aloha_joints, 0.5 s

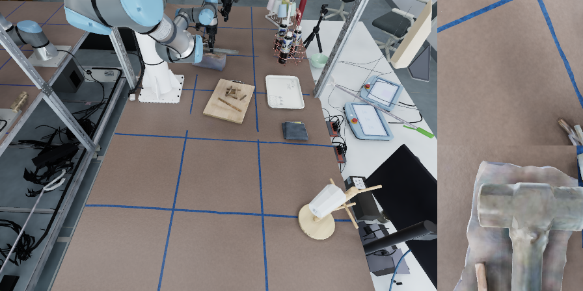R joints 14 -3 44 -86 99 -95, 298 295 112, 0 0 -100, 10 99 0, 38. L joints -56 -82 -123 -96 -126 -21, 386 521 205, 0 0 -100, -41 -91 0, 21. Camera 409 -1132 990, -2 57 -82, 100 5 0
[-0.976, -1.428, -2.149, -1.681, -2.194, -0.373, 0.24, 0.236, -0.059, 0.765, -1.504, 1.723, -1.660, 0.44]

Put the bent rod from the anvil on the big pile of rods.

[-0.976, -1.428, -2.149, -1.681, -2.194, -0.373, 0.25, 0.251, -0.094, 0.934, -1.643, 1.734, -1.671, 0.43]
